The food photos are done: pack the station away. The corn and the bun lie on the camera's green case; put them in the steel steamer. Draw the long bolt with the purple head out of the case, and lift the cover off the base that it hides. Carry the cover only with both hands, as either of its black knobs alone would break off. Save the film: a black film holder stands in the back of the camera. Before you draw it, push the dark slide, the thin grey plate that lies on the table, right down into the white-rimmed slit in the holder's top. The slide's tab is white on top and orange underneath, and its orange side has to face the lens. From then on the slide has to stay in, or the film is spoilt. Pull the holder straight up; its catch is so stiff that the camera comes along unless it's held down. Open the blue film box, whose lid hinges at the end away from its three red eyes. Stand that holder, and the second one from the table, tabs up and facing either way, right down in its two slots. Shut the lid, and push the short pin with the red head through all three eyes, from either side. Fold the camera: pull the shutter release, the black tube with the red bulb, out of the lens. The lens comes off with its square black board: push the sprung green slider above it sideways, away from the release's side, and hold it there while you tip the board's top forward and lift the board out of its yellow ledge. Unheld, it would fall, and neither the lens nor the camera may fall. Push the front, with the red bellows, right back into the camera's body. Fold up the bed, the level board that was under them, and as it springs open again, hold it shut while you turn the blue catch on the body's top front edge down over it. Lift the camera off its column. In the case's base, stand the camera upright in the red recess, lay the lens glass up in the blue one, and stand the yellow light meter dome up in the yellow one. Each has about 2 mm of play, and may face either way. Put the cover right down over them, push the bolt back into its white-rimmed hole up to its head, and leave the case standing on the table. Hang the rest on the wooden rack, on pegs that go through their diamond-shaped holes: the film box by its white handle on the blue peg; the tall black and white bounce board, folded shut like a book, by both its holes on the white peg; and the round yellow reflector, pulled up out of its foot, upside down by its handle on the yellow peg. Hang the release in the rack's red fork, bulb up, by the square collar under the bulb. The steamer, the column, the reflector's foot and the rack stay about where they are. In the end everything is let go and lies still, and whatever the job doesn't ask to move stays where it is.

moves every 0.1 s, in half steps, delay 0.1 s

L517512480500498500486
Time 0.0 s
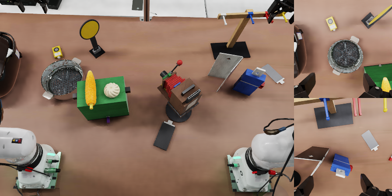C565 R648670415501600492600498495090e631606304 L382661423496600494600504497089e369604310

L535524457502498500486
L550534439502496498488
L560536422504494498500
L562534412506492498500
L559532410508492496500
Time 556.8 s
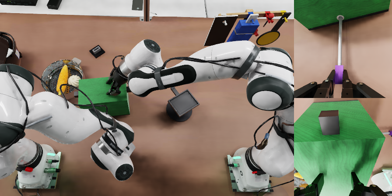C565 R452723363443582494509499400057e589626321 L452770309470581551595530509016e410615297

R526598483494492488500 L493496546
R526598483494492488500 L494496554
R526598483494492488500 L492496564
R526598483494492488500 L492496572
R526598483494492488500 L490496576
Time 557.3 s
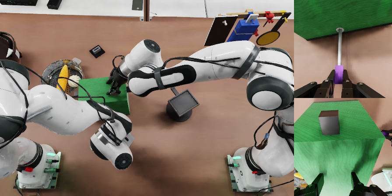C565 R452723363443582494509499400057e589626321 L451770319470581551595530509016e408614300

R526598483494492488500 L492494574
R526598483494492488500 L492494566
R526598483494492488500 L494494556
R526598483494492488500 L495494548
R526598483494492488500 L497494540
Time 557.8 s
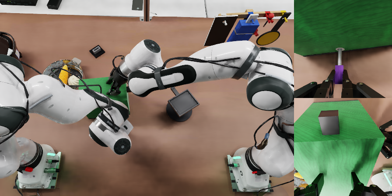C565 R452723363443582494509499400057e589626321 L449770332470581550595530509016e406614303

R526598483494492488500 L497492534
R526598483494492488500 L499492532
R526598483494492488500 L499492528
R526598483494492488500 L499492530
R526598483494492488500 L499492530
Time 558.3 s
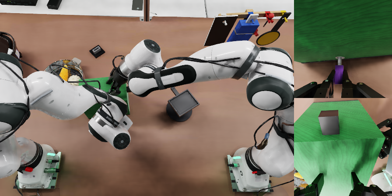C565 R452723363443582494509499400057e589626321 L449770336470581550595530509016e406614305

R526598483494492488500 L499492532
R526598483494492488500 L499492528
R526598483494492488500 L501490524
R526598483494492488500 L501490518
R526598483494492488500 L500490516
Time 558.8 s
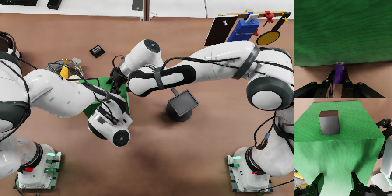C565 R452723363443582494509499400057e589626321 L448770339470582549595530508016e405614305

R526598483494492488500 L500490514
R526598483494492488500 L500490514
R526598483494492488500 L500490514
R526598483494492488500 L500490514
R526598483494492488500 L500490514
R526598483494492488500 L500492516
R526598483494492488500 L500492516504498498490
R526598483494492488500 L500492516504498496490
R526598483494492488500 L500492516504498494490
R526598483494492488500 L500492514504498496490
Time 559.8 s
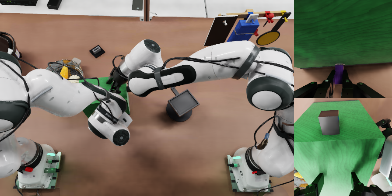C565 R452723363443582495509500400057e589626321 L448770340470582550595530508016e405614306

R526598483494492488500 L500492512504498500490
R526598483494492488500 L500492510502498502490
R526598483494492488500 L500492508502498504490
R526598483494492488500 L500492508502498508490
R526598483494492488500 L500492508502498510490
R526598483494492488500 L500492508502498508490
R526598483494492488500 L500492508502498506490
R526598483494492488500 L500492508502498504490
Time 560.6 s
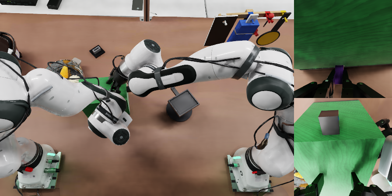C565 R452723363443582495509500400057e589625321 L448770340470581550595530508016e405613306

R526598483494492488500 L500492508502498502490
R526598483494492488500 L500492508
R526598483494492488500 L500492508
R526598483494492488500 L500492508
R526598483494492488500 L500492508
R526598483494492488500 L500492508
R526598483494492488500 L500492508
R526598483494492488500 L500492508
R526598483494492488500 L500492508
R518570487496494490500 L500494504
R510540494498496494500 L498496500500500500490
R508538494498496494500
R504508496498498498500
R498478500500500500500
R498450500 L498496500500500500521
R498420500 L498498500500500500521
R500422498 L498498500500500500521
R502412498 L502502494498500498512
R502408498 L499512482
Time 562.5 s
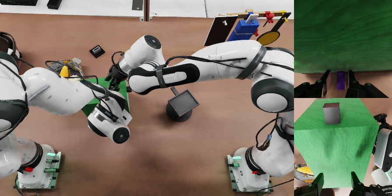C565 R452715363442582496508501400057e591623318 L448768343470581551595530509037e404613306

R502404500 L497518480
R502428502 L507494466
R502458502 L519470451
R502484502 L526444441
R500498504 L528424439
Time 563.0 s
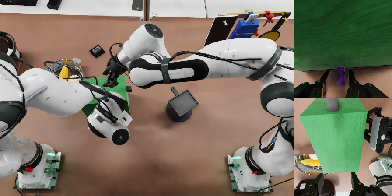C565 R452701363442582496508501400057e594619314 L450766340471581551595529507037e402612304

L522408445
L517404452
R498498504 L509422462
R496496504 L501432470
R494498502 L495446476
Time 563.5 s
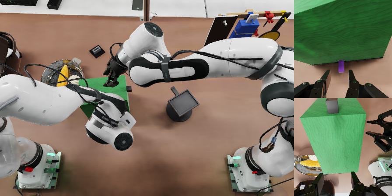C565 R453701363443582495508500400057e594619314 L455751333473581552596528507037e394607297

R494500502 L491454478496496502500
R494504502 L491460478496496502500
R496504500 L491466478496496502500
R496502500 L491472476496496502500
L491476476496496502500
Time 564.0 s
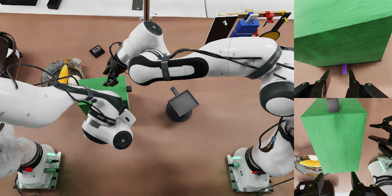C565 R452701363443582494509499400057e594619315 L455743333473581552596528507037e387604293

L493478476496494502500
L493480476494494502500
L495478474494496502500
L495484476494496502500
L495488476496496502500
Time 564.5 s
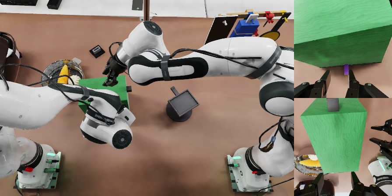C565 R452701363443582494509499400057e594619315 L454739333472581552596528507037e384603291

L495494476496496502500
L495498474494496502500
L495500474494496502500
L495500476494496502500
L497498480
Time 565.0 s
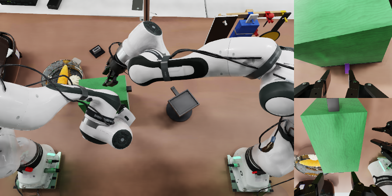C565 R452701363443582494509499400057e593619315 L454739332472581552596529508037e384603291

L500496488
L502496494
L504498500
hold
hold
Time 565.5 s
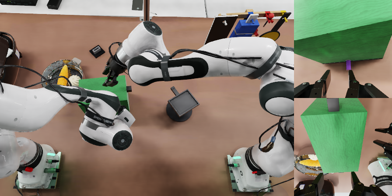C565 R452701363443582494509499400057e593619315 L454738330471581550595529508037e383603290

hold
hold
hold
hold
hold
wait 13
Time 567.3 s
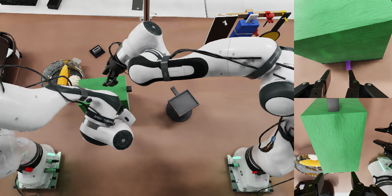C565 R452701363443582494509500400057e593619315 L454738330471581550595529508037e383603290

done
